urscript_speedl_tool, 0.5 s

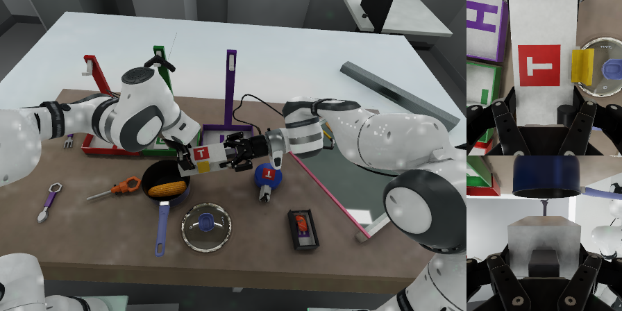R -12 676 466, -96 18 -20, 20 0 -98, 73. L -104 665 446, 23 97 5, 20 0 -98, 73. Camera 851, 4 82 57, 100 -5 0

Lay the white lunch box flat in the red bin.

speedl(in_tool([0.000, 0.001, 0.000, 0.00, 0.00, 0.00]), a=5) # right
rq_move(0) # right
speedl(in_tool([0.000, 0.000, 0.000, 0.00, 0.00, 0.00]), a=5) # left
rq_move(160) # left
